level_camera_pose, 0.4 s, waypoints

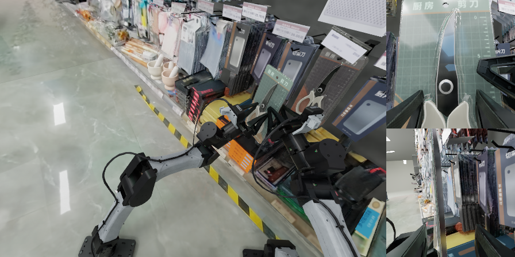R 275 344 420, -27 -31 91, 94 11 31, 50. L 234 373 452, 77 -57 29, 36 1 -93, 54. Camera 821, 2 72 70, 100 -3 0
R569586355473469591594511531050 L559593363577443529536501407054

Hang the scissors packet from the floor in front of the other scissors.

R566582353469466589594501533050 L559593363577443529536501407050
